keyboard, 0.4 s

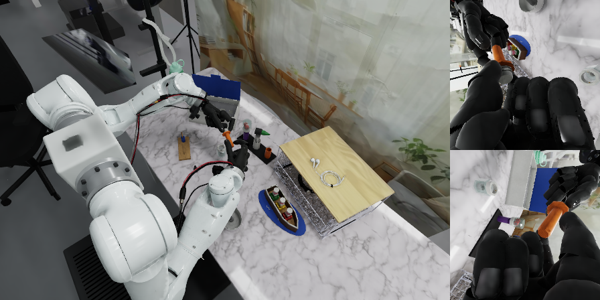R 23 736 584, -35 -23 91, -71 -56 -42, 30, tips 0 -123 193, 17 -153 190, 11 -119 114, 15 -111 103, 21 -115 96. L 0 728 638, 38 21 -90, 53 75 40, 22, tips -25 139 200, -19 160 199, -11 118 119, -7 114 105, 2 117 92. Camera 964, 0 80 60, 100 0 0

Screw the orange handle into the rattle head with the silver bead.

R> f2 x30 thumb 7 -6 -3 index 2 8 -7 L> z17
